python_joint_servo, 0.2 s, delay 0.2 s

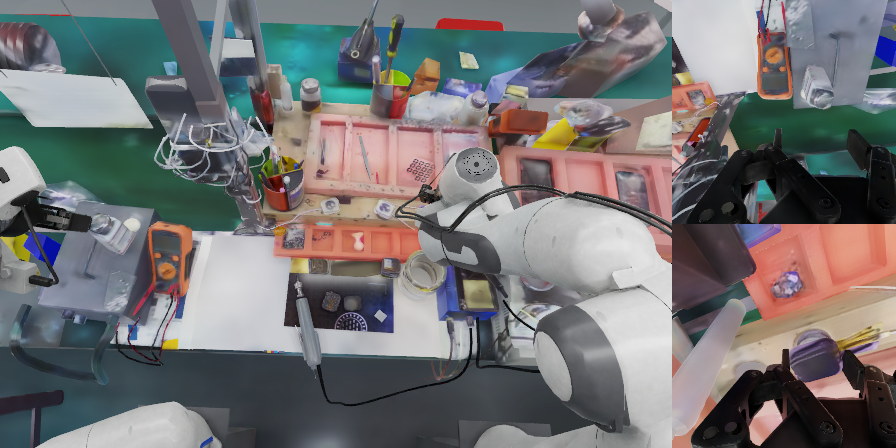R joints 33 17 -19 -134 -9 161 45, 550 -222 90, 22 -8 -97, 37 93 1, 54. L joints 21 -45 4 -149 -9 119 37, 356 487 384, 31 -5 -95, 16 99 1, 67. Camera 74 35 1075, 39 0 -92, 4 -100 2
right.servo_j([0.569, 0.302, -0.324, -2.347, -0.163, 2.816, 0.782])
right.gripper.move(0.054)
left.servo_j([0.375, -0.789, 0.073, -2.609, -0.155, 2.073, 0.641])
left.gripper.move(0.067)

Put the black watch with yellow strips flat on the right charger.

right.servo_j([0.568, 0.291, -0.320, -2.372, -0.168, 2.844, 0.764])
right.gripper.move(0.014)
left.gripper.move(0.068)
